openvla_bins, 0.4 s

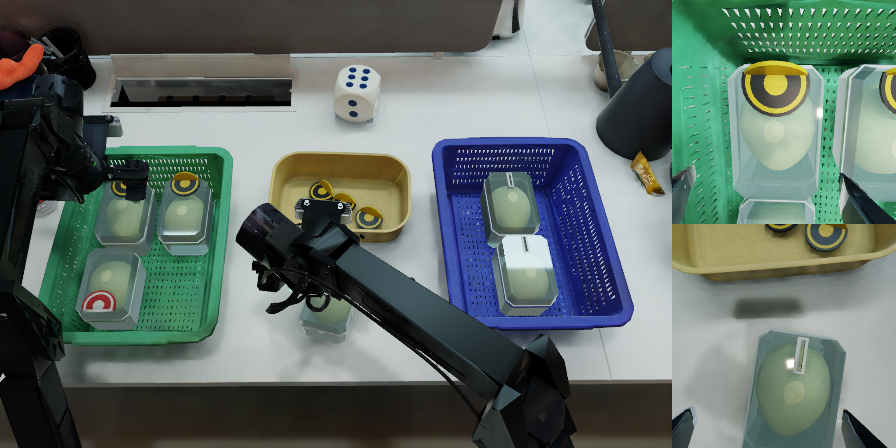R -23 75 824, 5 12 99, 99 11 -7, 87. L -358 -43 885, -1 30 95, 100 0 1, 88. Camera 872, 0 -51 -86

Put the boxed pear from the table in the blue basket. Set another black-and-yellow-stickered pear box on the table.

128 138 117 125 135 139 255 128 128 128 128 128 128 255
